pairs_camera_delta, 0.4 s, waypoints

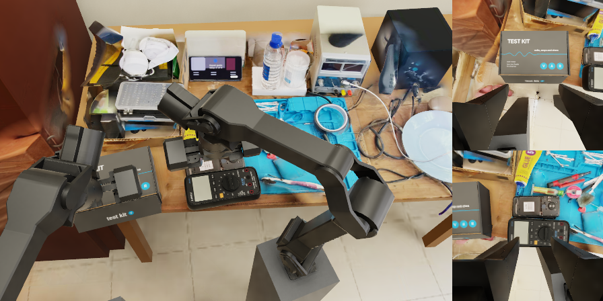R -31 13 808, -7 26 96, 98 -18 12, 42. L -256 85 748, -12 11 99, 96 -23 15, 69. Camera 859, 0 -54 -84

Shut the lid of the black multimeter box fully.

done
